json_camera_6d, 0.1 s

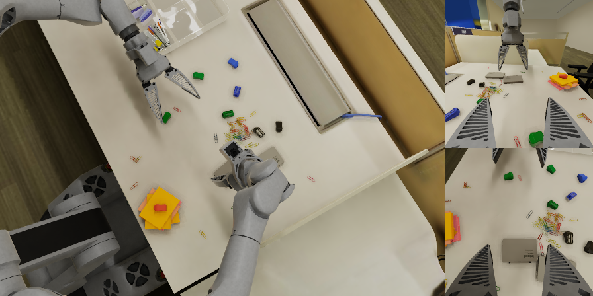R 24 54 1287, -24 -5 97, 75 -65 15, 118. L -127 -117 1309, 53 82 20, -81 56 -15, 119. Camera 1330, 0 -24 -97
{"right": {"position": [0.024, 0.054, 1.287], "rotation": [-0.619, -0.762, -0.194, 0.747, -0.646, 0.154], "gripper": 0.118}, "left": {"position": [-0.127, -0.117, 1.309], "rotation": [0.232, 0.083, -0.969, -0.813, 0.564, -0.146], "gripper": 0.119}}

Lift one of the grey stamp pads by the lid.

{"right": {"position": [0.024, 0.054, 1.286], "rotation": [-0.617, -0.762, -0.195, 0.748, -0.646, 0.155], "gripper": 0.120}, "left": {"position": [-0.121, -0.112, 1.314], "rotation": [0.231, 0.078, -0.970, -0.810, 0.568, -0.147], "gripper": 0.120}}
